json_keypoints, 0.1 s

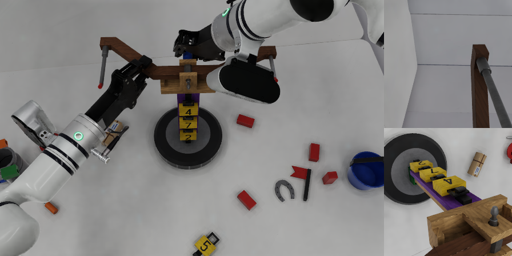R 516 -69 276, 43 40 -81, 8 88 47, 24. L 492 11 273, 76 -65 0, 0 0 100, 23. Camera 93 -28 799, 46 -5 -89, -11 -99 0
{"right": {"points": [464.3, -116.2, 373.7, 514.1, -88.0, 265.9, 517.8, -49.3, 286.8]}, "left": {"points": [401.4, 89.5, 273.0, 492.5, 11.3, 294.2, 492.4, 11.3, 251.5]}}

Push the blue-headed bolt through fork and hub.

{"right": {"points": [460.0, -120.0, 381.4, 509.8, -91.4, 273.9, 513.4, -53.4, 294.4]}, "left": {"points": [393.6, 97.2, 272.1, 485.0, 19.2, 292.2, 484.8, 19.4, 250.2]}}
